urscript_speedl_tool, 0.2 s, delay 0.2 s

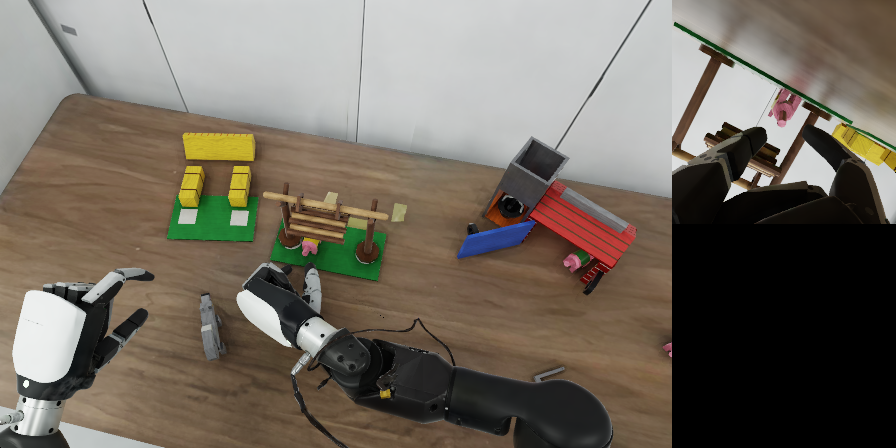R -60 724 310, 27 24 93, -87 48 13, 29, tips -9 130 178, -6 181 173, -12 129 110, -34 125 105, -51 127 109. L -248 599 217, 61 60 52, 25 -76 60, 45, tips 55 123 171, 51 189 164, 41 132 105, 62 129 97, 78 128 96. Camera 764, 0 88 48, 100 0 0

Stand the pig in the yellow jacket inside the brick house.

speedl(in_tool([-0.006, -0.006, 0.044, 0.00, 0.00, 0.00]), a=5) # right
rq_move(163) # right
set_thumb([0.000, 0.000, 0.000]) # right
set_index([0.000, 0.000, 0.000]) # right
set_middle([0.000, 0.000, 0.000]) # right
set_ring([0.000, 0.000, 0.000]) # right
set_little([0.000, 0.000, 0.000]) # right
speedl(in_tool([0.000, 0.000, 0.000, 0.00, 0.00, 0.00]), a=5) # left
rq_move(131) # left
set_thumb([0.000, 0.000, 0.000]) # left
set_index([0.000, 0.000, 0.000]) # left
set_middle([0.000, 0.000, 0.000]) # left
set_ring([0.000, 0.000, 0.000]) # left
set_little([0.000, 0.000, 0.000]) # left
